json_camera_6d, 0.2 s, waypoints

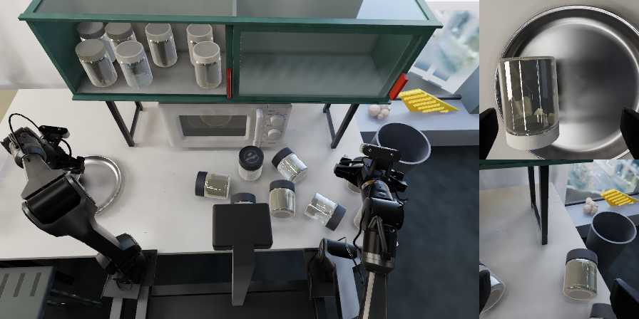R 329 15 737, 25 -40 88, 95 27 -14, 98. L -549 22 886, -13 30 95, 98 17 8, 98. Camera 918, 2 -54 -84
{"right": {"position": [0.329, 0.015, 0.737], "rotation": [0.184, -0.874, -0.450, 0.952, 0.273, -0.141], "gripper": 0.098}, "left": {"position": [-0.549, 0.022, 0.886], "rotation": [0.136, -0.939, 0.316, 0.982, 0.169, 0.079], "gripper": 0.098}}

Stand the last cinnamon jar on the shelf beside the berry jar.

{"right": {"position": [0.329, 0.014, 0.737], "rotation": [0.182, -0.874, -0.450, 0.952, 0.271, -0.142], "gripper": 0.099}, "left": {"position": [-0.595, 0.055, 0.891], "rotation": [0.061, -0.922, 0.382, 0.989, 0.108, 0.102], "gripper": 0.099}}
